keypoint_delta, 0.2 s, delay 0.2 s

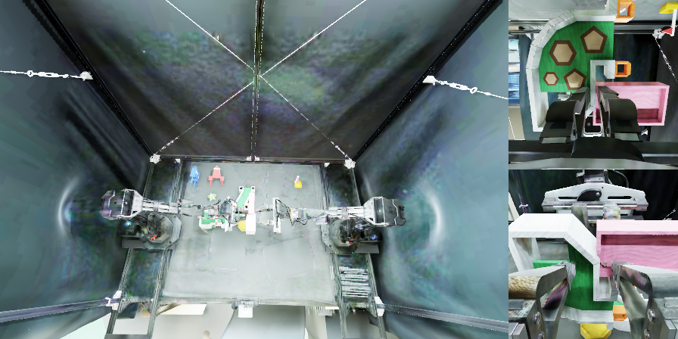R 31 1005 265, -98 19 1, 1 -1 100, 33. L -6 1008 269, 98 22 -1, 2 0 100, 6. Camera 1226, 2 90 45, 100 -2 0

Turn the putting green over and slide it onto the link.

R504503503499502497500501506 L500500500500500494500500506
